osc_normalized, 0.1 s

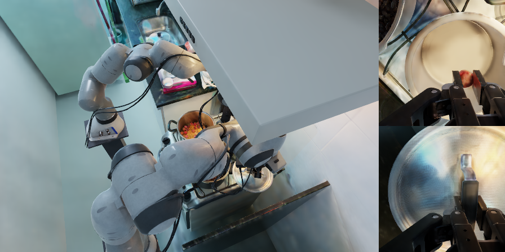R 572 -267 254, 0 0 -100, 52 86 0, 17. L 621 -45 204, -3 0 -100, 62 78 -2, 17. Camera 172 -550 1223, 19 52 -83, 94 -35 -1

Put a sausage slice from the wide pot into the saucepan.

[0.000, 0.000, 0.000, 0.003, -0.002, 0.002, 1.00, 0.020, -0.014, 0.000, -0.003, -0.009, -0.027, 0.62]
